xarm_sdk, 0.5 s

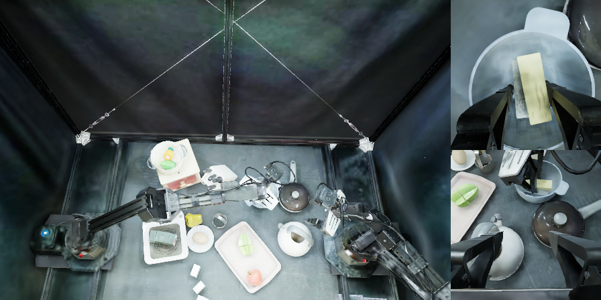R 99 -297 137, 26 66 -70, 91 -42 -6, 59. L 191 -146 32, 31 -26 -92, -66 -75 -1, 35. Camera -222 1 1247, 44 0 -90, 2 -100 2
right.set_servo_cartesian([98.7, -297.3, 136.6, -174.9, -45.0, 61.7])
right.set_gripper_position(850)
left.set_servo_cartesian([191.3, -146.0, 31.7, -179.4, -23.7, -41.3])
left.set_gripper_position(508)

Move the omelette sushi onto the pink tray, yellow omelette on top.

right.set_servo_cartesian([98.6, -297.2, 136.7, -174.9, -45.0, 61.7])
left.set_servo_cartesian([191.1, -146.1, 63.9, -179.5, -23.7, -41.3])
left.set_gripper_position(0)
